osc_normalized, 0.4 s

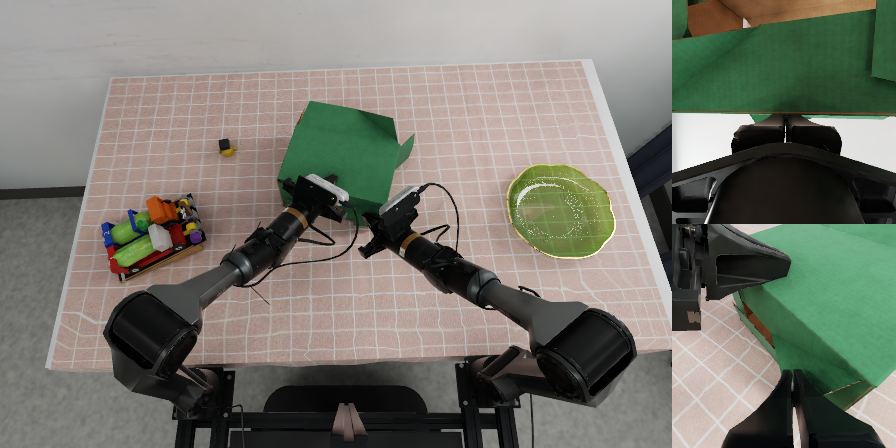R 323 -64 121, 67 53 -52, 61 -79 -1, 0. L 397 8 155, 76 -54 -35, 58 81 1, 0. Camera -6 1 915, 37 0 -93, -4 -100 -2

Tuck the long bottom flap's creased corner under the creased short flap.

[0.110, -0.073, -0.085, -0.006, -0.008, 0.004, 1.00, 0.000, 0.000, 0.000, -0.003, -0.001, -0.001, 1.00]
